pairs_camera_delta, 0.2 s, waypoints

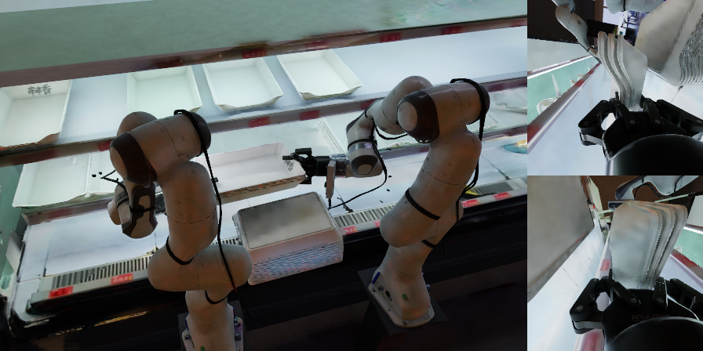R 74 -30 1346, -100 3 7, -6 -84 -53, 72. L -165 36 1280, 92 -26 30, 6 83 55, 45. Camera 1135, 0 -74 -67

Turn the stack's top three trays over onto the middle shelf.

R: position x=-2 y=-1 z=-1 rotation rx=-0.4 ry=-0.8 rz=+0.8 grip=+16 | L: position x=+7 y=-2 z=+1 rotation rx=+0.0 ry=+1.4 rz=-0.8 grip=-42
